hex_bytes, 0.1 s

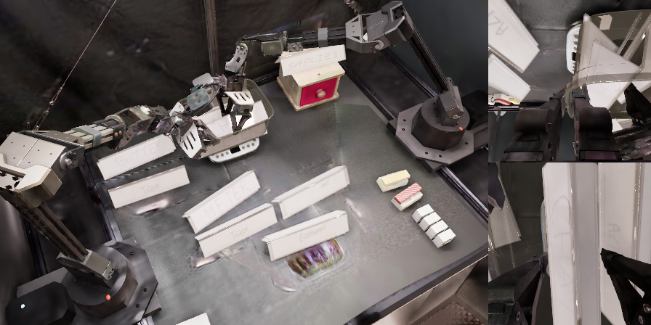R -37 850 708, -19 92 -34, -40 25 88, 62. L -73 809 627, 66 70 28, -40 1 92, 3. Camera 928, 0 82 57, 100 0 0

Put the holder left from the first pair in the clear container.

7F67FF8207FA7F680EABA800800800800800800FFF
